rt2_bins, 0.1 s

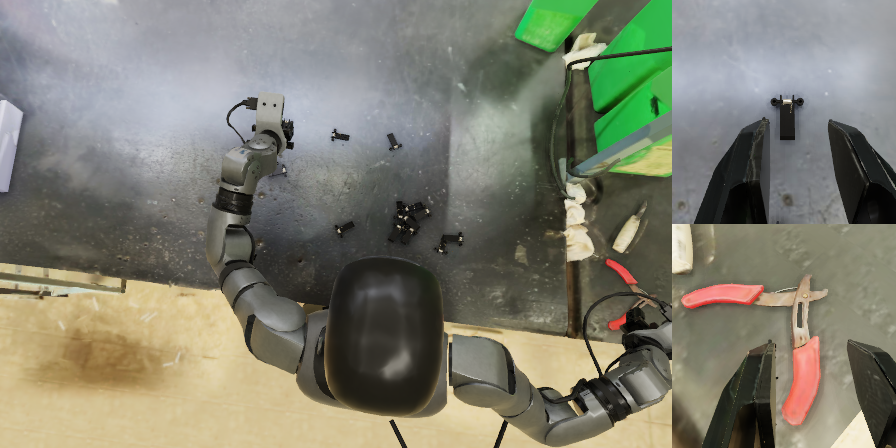R 116 -536 45, 55 -52 -65, -69 -72 -1, 39. L 423 231 71, 75 -1 -66, -1 -100 0, 33. Camera 34 57 813, 24 4 -97, 13 -99 0

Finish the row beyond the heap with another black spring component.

1 128 128 128 128 128 128 126 128 128 128 128 128 128 147
